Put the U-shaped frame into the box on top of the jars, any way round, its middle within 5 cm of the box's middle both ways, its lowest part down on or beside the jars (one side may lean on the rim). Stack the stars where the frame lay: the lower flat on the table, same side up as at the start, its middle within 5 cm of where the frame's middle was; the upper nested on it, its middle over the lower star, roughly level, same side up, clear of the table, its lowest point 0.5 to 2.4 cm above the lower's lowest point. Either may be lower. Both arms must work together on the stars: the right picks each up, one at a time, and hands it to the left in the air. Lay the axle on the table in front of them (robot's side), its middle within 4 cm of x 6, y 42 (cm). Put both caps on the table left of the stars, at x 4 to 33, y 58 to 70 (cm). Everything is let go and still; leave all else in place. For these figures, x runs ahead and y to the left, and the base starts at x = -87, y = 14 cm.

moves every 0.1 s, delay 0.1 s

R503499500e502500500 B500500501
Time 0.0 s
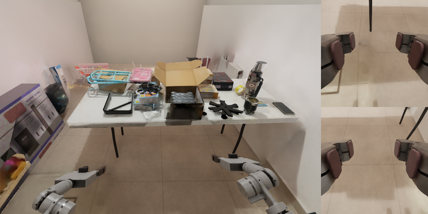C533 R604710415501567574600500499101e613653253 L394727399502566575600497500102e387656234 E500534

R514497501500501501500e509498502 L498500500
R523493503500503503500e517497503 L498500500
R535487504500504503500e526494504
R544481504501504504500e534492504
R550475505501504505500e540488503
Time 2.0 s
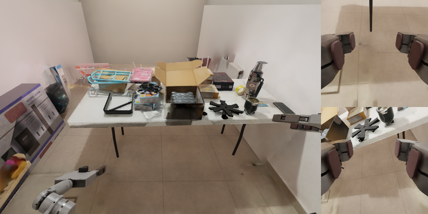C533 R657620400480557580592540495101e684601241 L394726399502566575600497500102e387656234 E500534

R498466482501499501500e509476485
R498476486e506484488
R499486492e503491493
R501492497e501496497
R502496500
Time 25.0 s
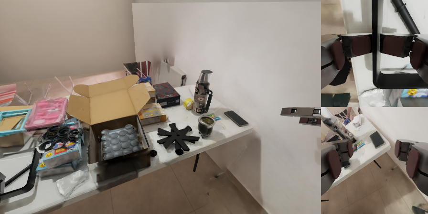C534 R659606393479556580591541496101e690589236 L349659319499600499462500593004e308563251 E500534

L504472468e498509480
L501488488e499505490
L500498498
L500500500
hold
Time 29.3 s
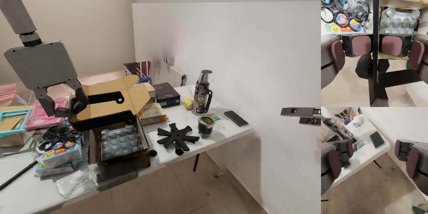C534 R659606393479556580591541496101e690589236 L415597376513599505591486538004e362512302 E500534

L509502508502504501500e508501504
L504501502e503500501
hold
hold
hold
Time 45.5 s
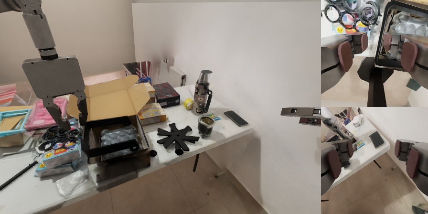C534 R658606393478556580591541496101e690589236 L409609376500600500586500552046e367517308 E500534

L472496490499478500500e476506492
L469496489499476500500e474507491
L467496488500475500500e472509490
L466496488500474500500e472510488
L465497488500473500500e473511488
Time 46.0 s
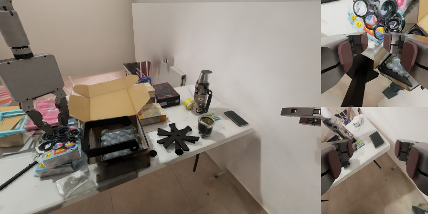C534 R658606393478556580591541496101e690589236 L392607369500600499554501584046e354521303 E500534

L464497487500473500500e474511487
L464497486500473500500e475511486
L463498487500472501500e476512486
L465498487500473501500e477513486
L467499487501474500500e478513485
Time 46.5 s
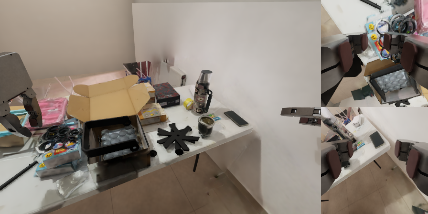C534 R659606393478556580591541496101e690589236 L373605362499600499503501600046e341527296 E500534

L469499488501476500500e478512484
L471499488501478500500e482511486
L475500489501480500500e484510487
L479500490501483500500e487508489
L482500492501486500500e490507491
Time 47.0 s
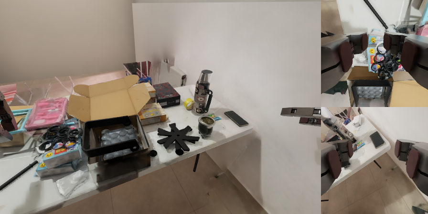C534 R658606393478556580591541496101e690589236 L357605355499600500461500592046e331533289 E500534

L487500494500490500500e494505494
L493500497500495500500e497503497
L498500499e499501499
hold
hold
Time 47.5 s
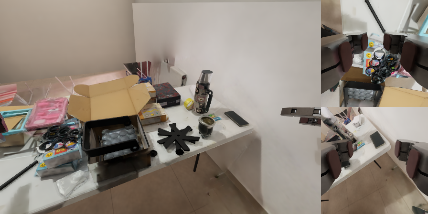C534 R659606393478556580591541496101e690589236 L353605353499600501450499587046e328535286 E500534

hold
hold
hold
hold
hold
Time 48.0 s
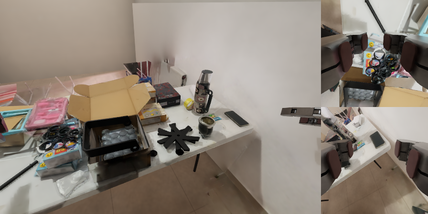C534 R659606393478556580591541496101e690589236 L353605353499600501450499586046e328535286 E500534

hold
hold
L499507500500498500500e498505500
L495524501499492500500e493518500
L490544500499486499500e487534497
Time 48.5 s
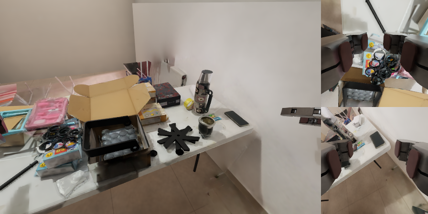C534 R659606393478556580591541496101e690589236 L352607352499600500447499585046e327538286 E500534

L485559496499480499500e482546491
L479566491499477499500e481550485
L476565487499476499500e482549479
L475555484500477501500e484541476
L478543484500481501500e488531479
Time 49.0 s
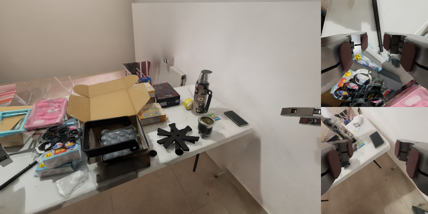C534 R659606393478556580591541496101e690589236 L342638349500600500417500556046e319559280 E500534

L485525490500489501500e493517486
L494511495499496500500e498506495
L500502498
hold
hold
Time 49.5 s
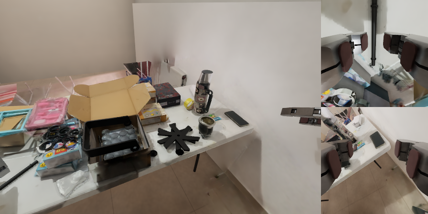C534 R659606393479556580591541496101e690589236 L336647345499600499410499543046e316567273 E500534

hold
hold
hold
hold
hold
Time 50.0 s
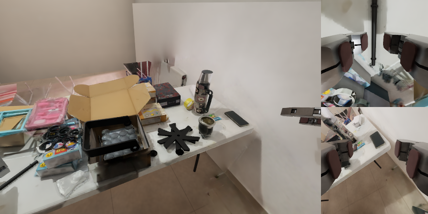C534 R659606393478556580591541496101e690589236 L336647345499600499410499543046e316567273 E500534

hold
hold
hold
hold
hold
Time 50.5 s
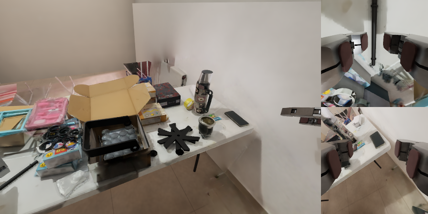C534 R659606393478556580591541496101e690589236 L336647345499600499410500543046e316567273 E500534

hold
hold
hold
hold
hold
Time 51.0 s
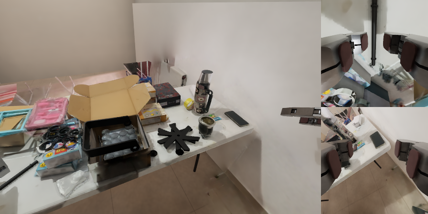C534 R659606393478556580591541496101e690589236 L336647345499600499410500543046e316567273 E500534

hold
hold
hold
hold
hold
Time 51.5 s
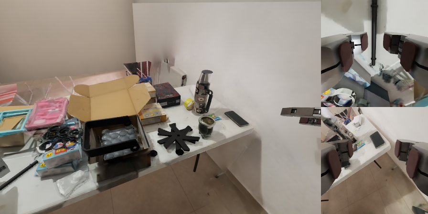C534 R659606393478556580591541496101e690589236 L336647345499600499410500543046e316568273 E500534

L501518502e499506498
L504551503500502500500e498517493
L505557499e498519491
L503531494e499510495
L500507497
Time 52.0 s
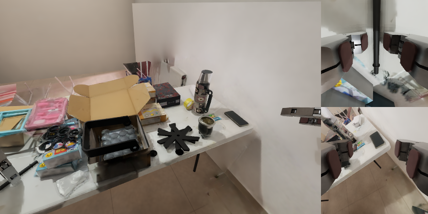C534 R659606393479556580591541496101e690589236 L338664347499600499411500546046e315572272 E500534

hold
hold
hold
hold
hold
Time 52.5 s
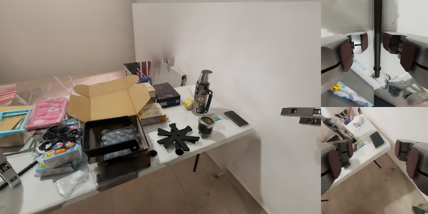C534 R659606393479556580591541496101e690589236 L338665346499600499411500546046e315573271 E500534

hold
hold
hold
hold
hold
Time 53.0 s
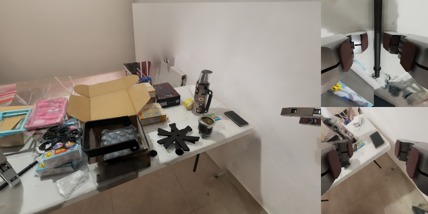C534 R659606393479556580591541496101e690589236 L338665346499600499411500546046e315573271 E500534

hold
hold
hold
hold
hold
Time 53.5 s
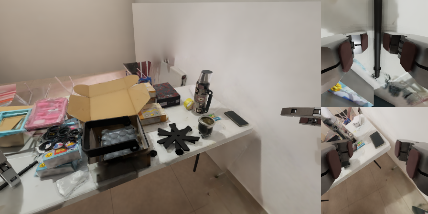C534 R659606393479556580591541496101e690589236 L338665346499600499411500546046e315573271 E500534

hold
L499500500500500500481
L498501500500500500483
L498502500
hold
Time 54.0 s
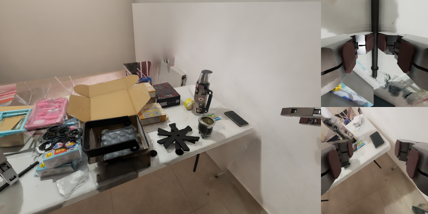C534 R659606393479556580591541496101e690589236 L338665346499600499411500546023e315573271 E500534

L499500500
L498501500
L497501500
L498501500
L500501500
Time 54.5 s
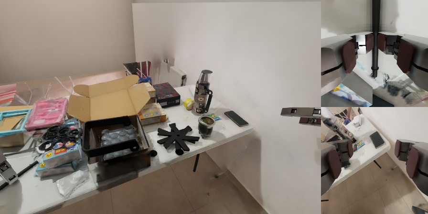C534 R659606393479556580591541496101e690589236 L337665346499600499411500546023e315573271 E500534

L500501500
hold
hold
hold
hold
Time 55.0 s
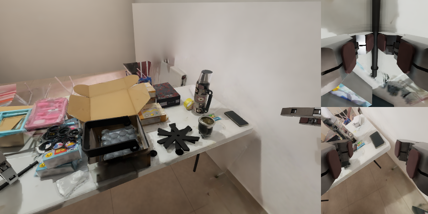C534 R659606393479556580591541496101e690589236 L337665347499600500411500546023e315573271 E500534

hold
hold
hold
hold
hold
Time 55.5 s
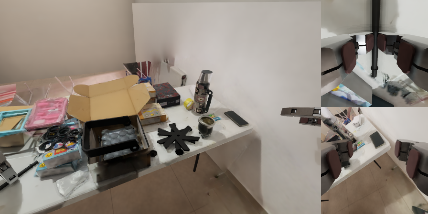C534 R659606393479556580591541496101e690589236 L337665347499600500411500546023e315573271 E500534

L500501500500500500494
L500501500500501500491
hold
L500501500
hold
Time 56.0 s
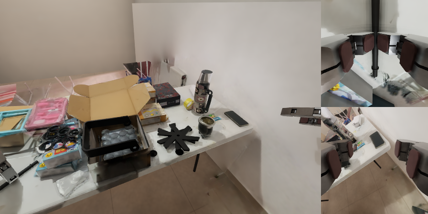C534 R659606393479556580591541496101e690589236 L337665347500600500411500546015e315573271 E500534

L500499500
L500493500
L500488500
L501490501
L500489501
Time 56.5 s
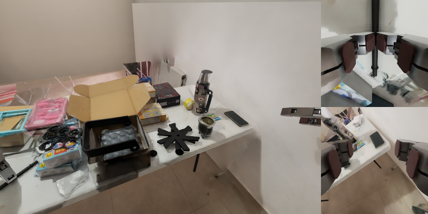C534 R659606393478556580591541496101e690589236 L337663346499600499411500546016e315572271 E500534

L500487500
L500486501
L500490501
L500496501
hold
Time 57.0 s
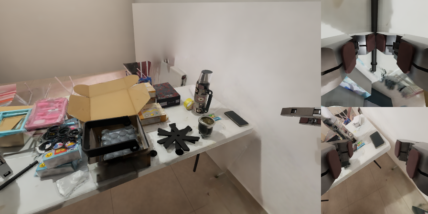C534 R659606393479556580591541496101e690589236 L336658346499600499411500545016e315571272 E500534

hold
hold
L500497500500500500530
L500495500500500500530
L500497500500500500508
hold
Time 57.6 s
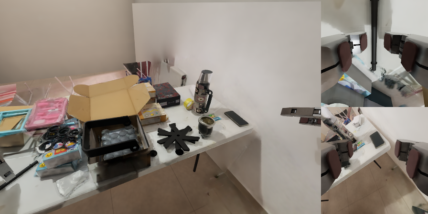C534 R659606393478556580591541496101e690589236 L336656346499600499411500545045e315570272 E500534

hold
hold
hold
hold
hold
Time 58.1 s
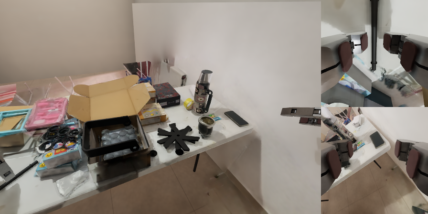C534 R659606393479556580591541496101e690589236 L336656346499600499411500545044e315570272 E500534

hold
hold
hold
hold
hold
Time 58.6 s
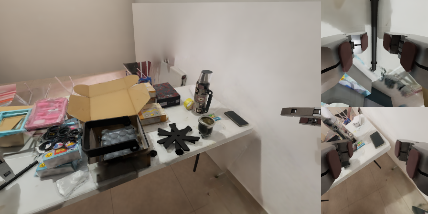C534 R659606393479556580591541496101e690589236 L336656346499600499411500545044e315570272 E500534

hold
hold
hold
hold
hold
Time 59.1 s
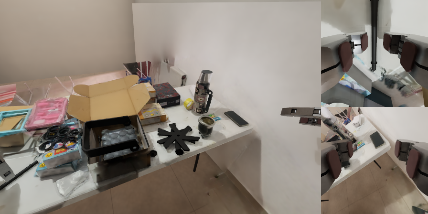C534 R659606393478556580591541496101e690589236 L336656346499600499411500545045e315570272 E500534

hold
hold
hold
hold
hold
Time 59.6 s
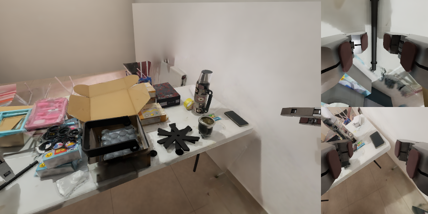C534 R659606393478556580591541496101e690589236 L336656346499600499411500545045e315570272 E500534

hold
hold
hold
L501508500e499503498
L502524498e498507494
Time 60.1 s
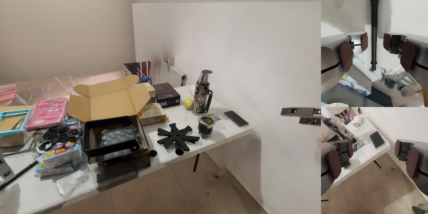C534 R659606393479556580591541496101e690589236 L336656346499600500411500545045e315570272 E500534

L502527497500501500500e498508493
L501514497e499504497
L500503498
hold
hold
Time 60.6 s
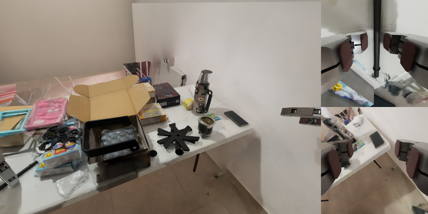C534 R659606393479556580591541496101e690589236 L338664345499600499412500547045e315573271 E500534

hold
hold
hold
hold
hold
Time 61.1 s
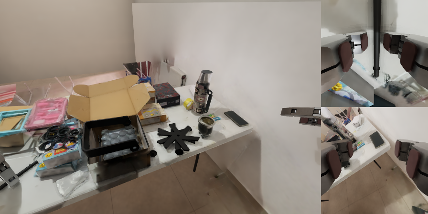C534 R659606393479556580591541496101e690589236 L338664345499600499412500547045e315573271 E500534

hold
hold
hold
hold
hold
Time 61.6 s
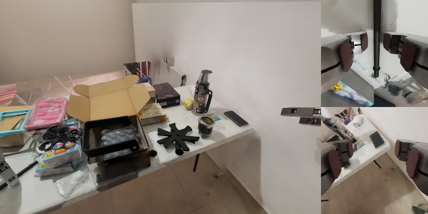C534 R659606393479556580591541496101e690589236 L338664345499600499412500547045e315573271 E500534

hold
hold
L499501500500500500483
L499502500500500500482
L499502500
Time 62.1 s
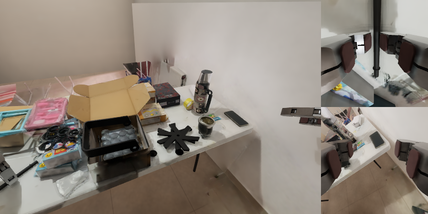C534 R659606393479556580591541496101e690589236 L338664346499600499412500547025e315573271 E500534

L499502500
L499502500
L499503500
L499503500
hold
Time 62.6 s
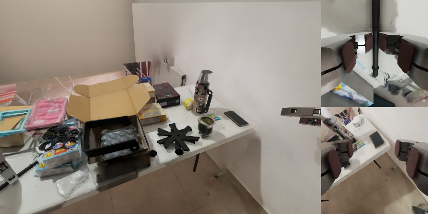C534 R659606393479556580591541496101e690589236 L337664346500600500412500547023e315573270 E500534

L499501500
L499502500
L500502500
L500502500
L500502500
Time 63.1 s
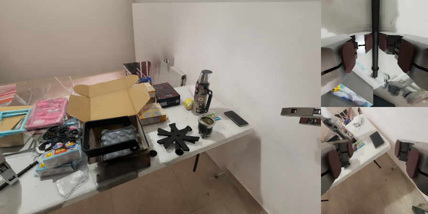C534 R659606393479556580591541496101e690589236 L337665346500600500412500547024e315573270 E500534

hold
hold
hold
hold
hold
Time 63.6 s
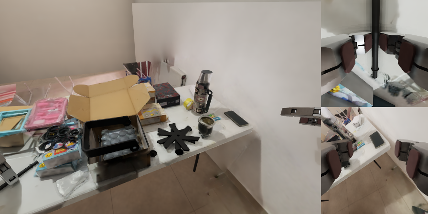C534 R659606393479556580591541496101e690589236 L337666346500600500412500547025e315573270 E500534

hold
hold
hold
hold
hold
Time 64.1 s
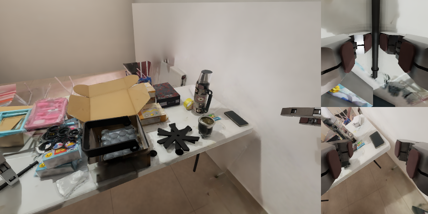C534 R659606393479556580591541496101e690589236 L337666346500600500412500547026e315573270 E500534

hold
hold
hold
hold
hold
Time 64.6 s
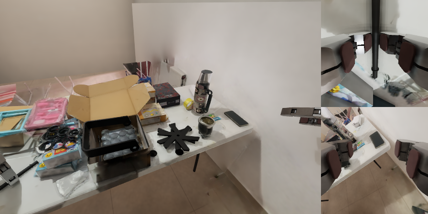C534 R659606393479556580591541496101e690589236 L337666346500600500412500547027e315573270 E500534

hold
hold
L500500500500500500494
L500501500500500500493
hold
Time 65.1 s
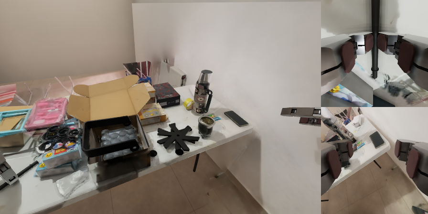C534 R659606393479556580591541496101e690589236 L337666346500600500412500547015e315573270 E500534

L500501500500500500505
L500500500
L500498500
L500493500
L500488500
